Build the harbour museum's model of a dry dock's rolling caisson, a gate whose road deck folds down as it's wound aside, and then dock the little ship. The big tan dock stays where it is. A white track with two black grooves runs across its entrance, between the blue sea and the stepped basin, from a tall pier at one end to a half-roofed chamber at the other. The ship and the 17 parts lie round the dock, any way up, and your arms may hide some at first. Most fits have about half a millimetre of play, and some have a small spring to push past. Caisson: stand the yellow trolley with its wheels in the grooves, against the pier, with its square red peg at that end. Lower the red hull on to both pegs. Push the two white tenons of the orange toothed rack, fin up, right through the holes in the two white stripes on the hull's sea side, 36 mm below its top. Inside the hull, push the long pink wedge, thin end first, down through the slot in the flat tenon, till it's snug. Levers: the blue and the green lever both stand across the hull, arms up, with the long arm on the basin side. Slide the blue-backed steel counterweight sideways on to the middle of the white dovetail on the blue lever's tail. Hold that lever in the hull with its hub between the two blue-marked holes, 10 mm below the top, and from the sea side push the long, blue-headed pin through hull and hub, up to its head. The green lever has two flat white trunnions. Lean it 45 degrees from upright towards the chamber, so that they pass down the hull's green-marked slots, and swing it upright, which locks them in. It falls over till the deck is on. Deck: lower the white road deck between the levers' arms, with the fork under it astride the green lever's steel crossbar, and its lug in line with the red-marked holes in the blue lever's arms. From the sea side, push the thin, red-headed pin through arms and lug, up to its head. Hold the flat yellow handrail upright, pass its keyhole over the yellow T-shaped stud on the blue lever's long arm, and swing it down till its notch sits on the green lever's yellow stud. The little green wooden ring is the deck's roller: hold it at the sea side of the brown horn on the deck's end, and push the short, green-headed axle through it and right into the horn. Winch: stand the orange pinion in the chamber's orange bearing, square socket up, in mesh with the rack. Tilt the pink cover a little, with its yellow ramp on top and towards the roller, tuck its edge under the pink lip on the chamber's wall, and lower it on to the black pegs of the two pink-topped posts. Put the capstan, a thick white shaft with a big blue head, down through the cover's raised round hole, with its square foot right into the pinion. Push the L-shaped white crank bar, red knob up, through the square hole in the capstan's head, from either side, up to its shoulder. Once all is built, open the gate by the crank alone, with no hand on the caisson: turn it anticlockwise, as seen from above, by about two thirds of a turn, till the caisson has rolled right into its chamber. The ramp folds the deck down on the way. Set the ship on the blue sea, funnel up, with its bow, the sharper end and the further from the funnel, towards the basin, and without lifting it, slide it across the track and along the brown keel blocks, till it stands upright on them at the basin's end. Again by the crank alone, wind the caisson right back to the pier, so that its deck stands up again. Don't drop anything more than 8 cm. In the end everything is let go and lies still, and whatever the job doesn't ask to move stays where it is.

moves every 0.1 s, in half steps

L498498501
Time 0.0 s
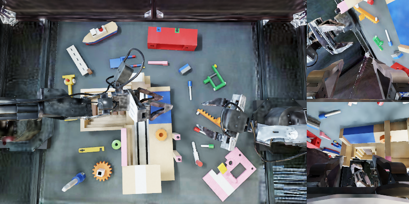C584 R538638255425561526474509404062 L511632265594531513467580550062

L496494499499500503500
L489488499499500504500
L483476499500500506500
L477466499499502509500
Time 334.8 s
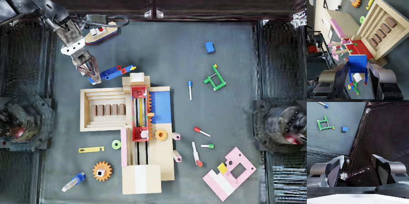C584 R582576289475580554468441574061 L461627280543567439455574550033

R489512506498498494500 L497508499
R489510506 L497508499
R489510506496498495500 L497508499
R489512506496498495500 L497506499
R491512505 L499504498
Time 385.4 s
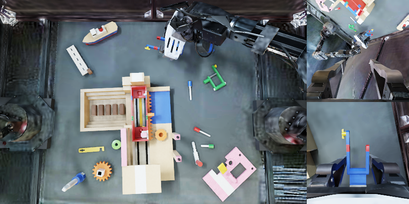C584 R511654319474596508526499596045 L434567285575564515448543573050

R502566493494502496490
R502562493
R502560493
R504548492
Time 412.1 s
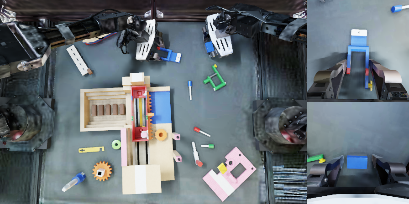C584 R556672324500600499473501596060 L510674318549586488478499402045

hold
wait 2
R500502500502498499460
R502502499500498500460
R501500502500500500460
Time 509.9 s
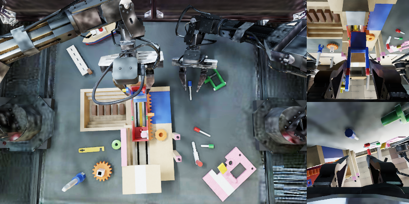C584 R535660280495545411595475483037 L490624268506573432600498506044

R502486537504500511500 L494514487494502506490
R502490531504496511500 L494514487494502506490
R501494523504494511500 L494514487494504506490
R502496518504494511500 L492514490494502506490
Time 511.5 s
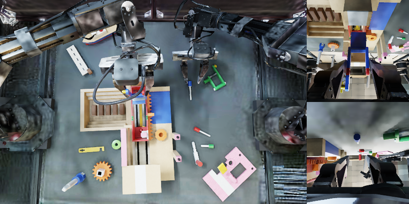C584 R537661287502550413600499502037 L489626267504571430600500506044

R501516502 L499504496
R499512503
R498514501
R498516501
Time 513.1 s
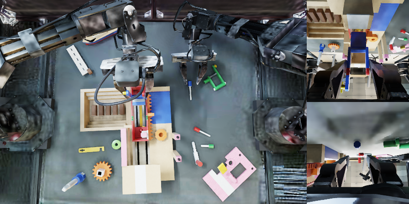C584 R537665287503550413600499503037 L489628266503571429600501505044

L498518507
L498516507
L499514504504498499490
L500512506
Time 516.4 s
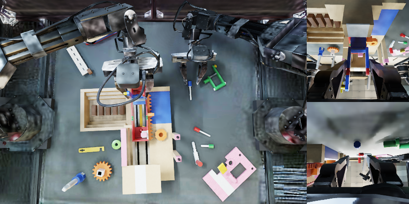C584 R537665287503550414600499503037 L489632267504572431600500505044

L498504501
L497506499
L498506501
L498506501
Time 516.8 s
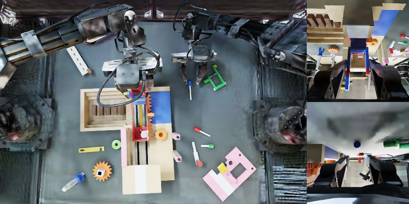C584 R537665287503550414600499503037 L489633267504572431600500505044

L498506501
L500508500
L500508500
L497510499
L497510499
L497508499
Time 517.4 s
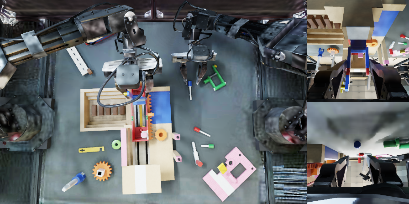C584 R537665287503550414600499503037 L489633267504572431600500505044

L500506500
L500504500
L500504500
L500504500
L500504500
L500504500
L500504500
L500504500
L500504500
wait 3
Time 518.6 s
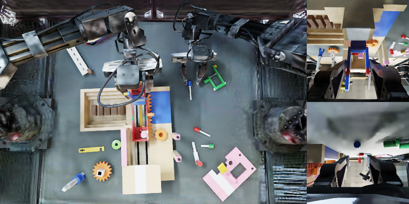C584 R537665287503550414600499503037 L489634267503572431600500505044

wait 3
L500502500
hold
L500502500
L500504500
L500504500
hold
L500504500
L500506500
L499506498
L497506499
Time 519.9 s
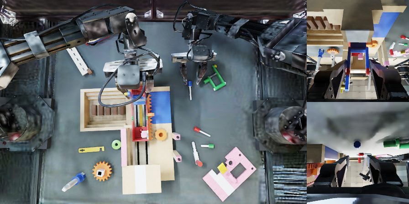C584 R537665287503550414600499503037 L489635267503572431600500505044

L497506499
L497506499
L499504498
L497504499
hold
hold
L497504499
L497504499
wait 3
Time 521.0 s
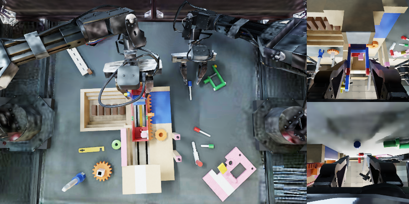C584 R537665287503550414600499503037 L489636267503572431600500505044

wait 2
L503508501
L503516503
L501514502
L501516504
L501516504
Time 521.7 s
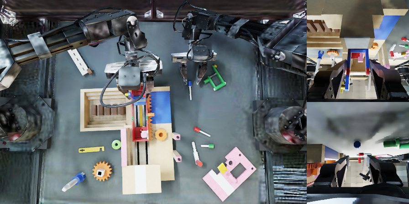C584 R537665287503550414600499503037 L489638267503572431600500505044

L502518506
L502516506
L502514506
L502512506
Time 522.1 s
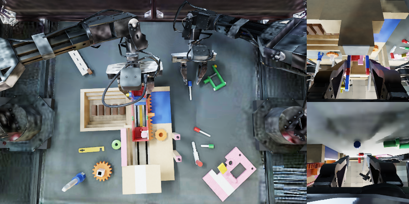C584 R537665287503550414600499503037 L489641268503572431600501505044

L502510506
L501506504
L501504504
L501502504
L501502504
L501502504
L501502504
L501502504
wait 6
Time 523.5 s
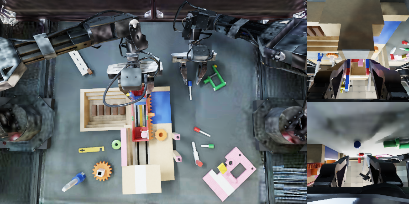C584 R537665287503550414600499503037 L489642268503572431600501505044

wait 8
L500502500
L500504500
L500504500
L500504500
L501506497
L499506498
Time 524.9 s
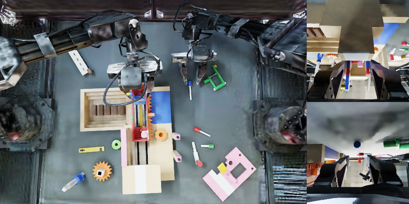C584 R537665287503550414600499503037 L489642268503572431600501505044

L499506498
L499506498
L499506498
L501506496
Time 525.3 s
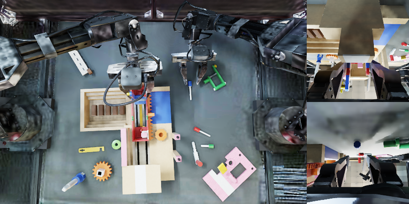C584 R537665287503550414600499503037 L489643269504572431600500506044

L501504496
L499506496
L499508496
L501506496
L501506496
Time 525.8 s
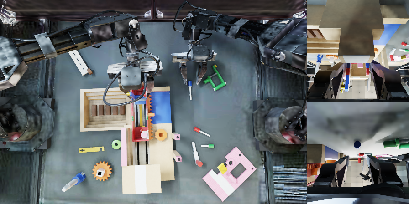C584 R537665287503550414600499503037 L489643269504572431600500505044

L501506496
L501506496
L501508496
L501506496
L501506496
L501506496
L501506496
L501506496
L501506496
L501506496
L501506496
L501506496
L501506496
L501508496
L501508496
L501510496
L501510496
L501510496
L501510496
L499510498
L499510498
L501510496
L501510497
L501510496
L501510497
L501510496
L499510496
L501510496
L501510496
L499510498
L499510498
L501510496
L497508497
L496506495
L494506496
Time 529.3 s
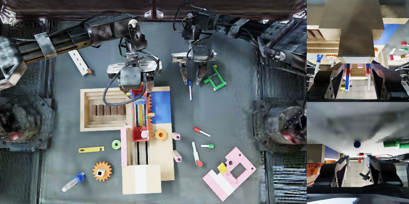C584 R537665287503550414600499503037 L489643269504572430600500506044

L492502496
L491504497
L491504497
L491504497
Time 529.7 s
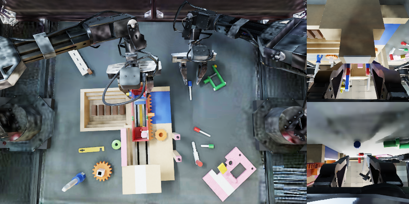C584 R537665287503550414600499503037 L489643269505572430600499506044

L491504497
L491504497
L491504497
L489504497
L489506497
L491506497
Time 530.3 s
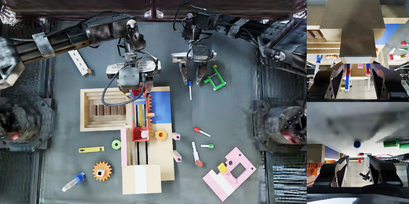C584 R537665287503550414600499503037 L489643269505572431600498506044

L491508499
L491508499502502506490
L491510499502502506490
L492512501502502506490
L493514498500502506490
L493514498500502506490
L493514498502502506490
L493512498502502506490
L492514501502502506490
L493514498502502506490
L492514501502502506490
L491514499500502506490
L491512499502502506490
L492512501502502506490
L493514498502502506490
L493512498502502506490
L493512498502502506490
L493512498502502506490
L492512501502502506490
L493512498502502506490
L493512498502502506490
L493510498502502506490
L493506498
L495504497
L495500497
L495500497
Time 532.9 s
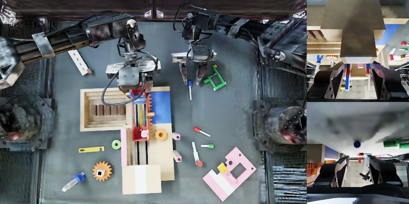C584 R537665287503550414600499503037 L489643269505572431600499506044

L494502496
L494504496
L494502496
L494502496
L492504494
L494502494
L494502494
L492502496
L492502496
L494502494
L494502494
L492502496
L494502494
L492502496
L492502496
L494502494
L494502494
L494502494
L494502494
L494502494
L494502496
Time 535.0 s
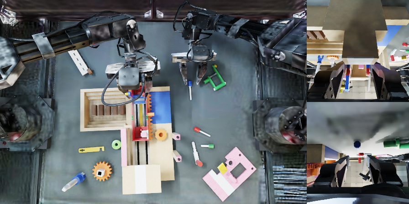C584 R537665287503550414600499503037 L488644269504572431600500506044

L495500497
L497498497
L497498499
L497498499
L497498497
L497498497
L497498497
L497498499
L497498499
L497498497
L497500497
L497500499
L497502499
L499504498
L499506498
L500506500
L500506500
L497506499
L497506499
L499506498
L499506498
hold
L499504498
L499506498
L497504499
hold
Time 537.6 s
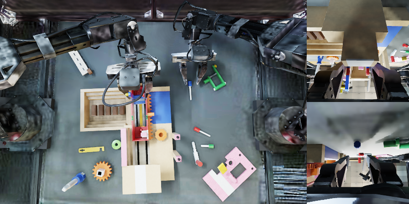C584 R537665287503550414600499503036 L488645269504573431600500506044

hold
L500504500
L498506501
L500508500
L501510502
L501512502
L501516502
L503518503
L503520503
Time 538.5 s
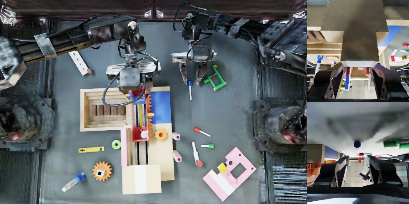C584 R537665287503550414600499503036 L488645268504572430600501506044

L501520504
L502518506
L500518506
L500518506
L500518506
L500518506
L500518506
L501518508
L501518508
L500518506
L501518508
L501518508
L501518508
L501518508
L501518508
L501518510
L499518511
L499518511
L500518513
L501518515
L501518515
L500516519
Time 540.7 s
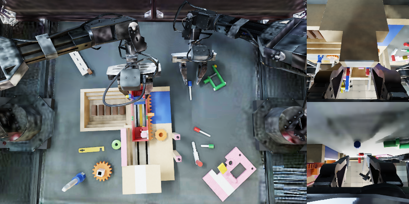C584 R537665287503550414600499503036 L488645268503571430600501505044

L500516519
L500518519
L499518517
L499518517
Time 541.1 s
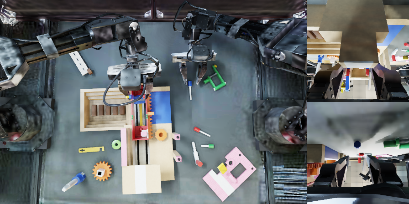C584 R537665287503550414600499503036 L488645268502571430600501505044

L499518517
L499518517
L499518517
L499518517
L499516517
L499518517
L499518517
L499518517
L499518517
L499518517
L499516517
L499516517
L499516517
L499518517
L501514515
L501508515
L499504511
L501500508
L502496506
L501494504
L501494504
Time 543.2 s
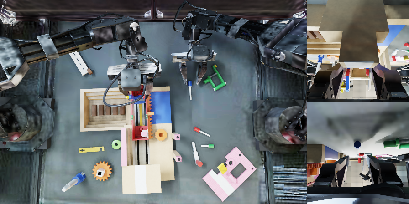C584 R537665287503550414600499503036 L488645268502571430600501504044

L501494502
L501492502
L503492501
L503492501
L503490501
L503490501
L503492501
L503492501
L501492504
L501492504
L501492502
L502492499
L503492501
L501492502
L501492502
L501492502
L501492502
L501492502
L501492502
L501494502
L503494501
L504494501
L504494501
L506494500
L506496500
L507494502
L505494503
L507494502
L506494500
L507494502
L506494500
L506494500
L507494502
L506494500
L506494500
L506494500
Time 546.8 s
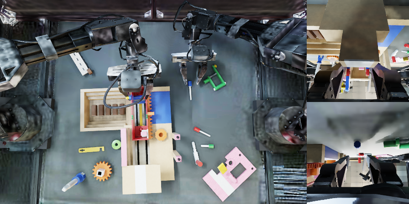C584 R537665287503550414600499503036 L488645267502572431600502505044

L506494500
L506494500
L506494500
L506494500
L506494500
L505496503
L505498503
L505500503
L504502501
L505504503
L503506503
L503506503
L504506501
L504506501
L505506503
L505506503
L505506503
L504506501
L503506503
L503506503
L504506501
L505506503
L504506501
L504506501
L505506503
L503506503
L503506503
L505506503
L505508503
L504510501
L504510501
L504510501
L503512503
L503512503
L503512503
L504512501
L504512501
L504512501
L503512501
L503512501
L503512501
L503512501
L503512501
L503512501
L503512501
L503512503
L503512503
L503512501
L503512501
L503506501
L500502500
L502498499
L500494500
L499490498
L499486498
L500486494
L499488492
L500490487
L501490483
L499490479
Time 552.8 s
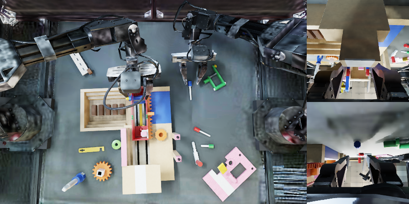C584 R537665287503550414600499503036 L488645267503573432600501506044

L501492477
L500492481
L500492487
L499492492
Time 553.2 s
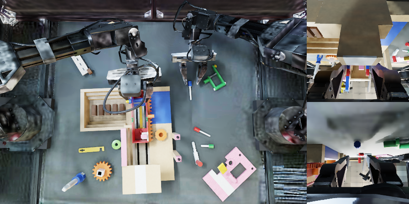C584 R537665287503550414600499503036 L488645265503573431600501505044

L500490494
L500492494
L500492494
L500492494
L500492494
L500492494
L500492494
L501492496
L501494496
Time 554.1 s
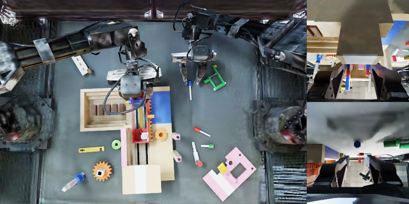C584 R537665287503550414600499503036 L488645264503573431600501505044

L499496498
L499496498
L499496498
L499496498
L499496498
L499494498
L499496498
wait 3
L500500500
L500504500
L500506500
L500510500
L501510502
L501512502
L499512503
L499512503
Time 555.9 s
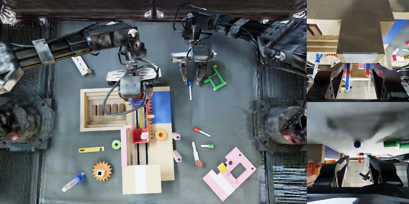C584 R537665287503550414600499503036 L488645264503572431600501506044

L499510503
L499510503
L501510502
L499510503
L499510503
L501510502
L499510503
L499510503
L499510503
L499510503
L499508503
L499508503
L501506502
L501506502
L501506502
L501506502
L501504502
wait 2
L501504502
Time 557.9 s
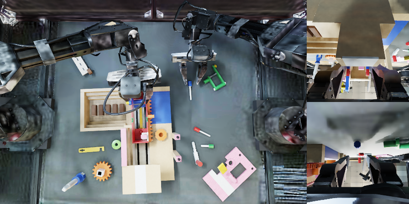C584 R537665287503550414600499503036 L488646264503572431600501505044

L501504502
L500504500
L500504500
L499504503
L499506503
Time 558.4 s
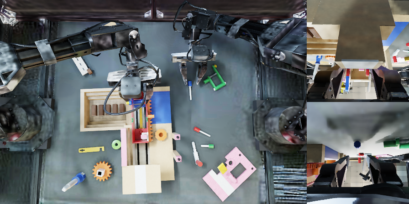C584 R537665287503550414600499503036 L488646264503572431600501505044

L500504500
hold
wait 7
L499502498
L500502500
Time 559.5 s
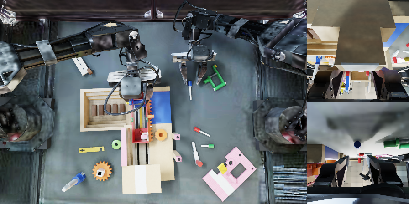C584 R537665287503550414600499503036 L488647264503573431600501505044

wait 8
L501500502
L500502506
L499500509
L500498513
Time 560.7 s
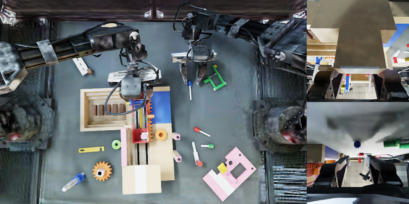C584 R537665287503550414600499503036 L488648264503572431600501505044

L499498517
L499498522
L499498523
L498496526
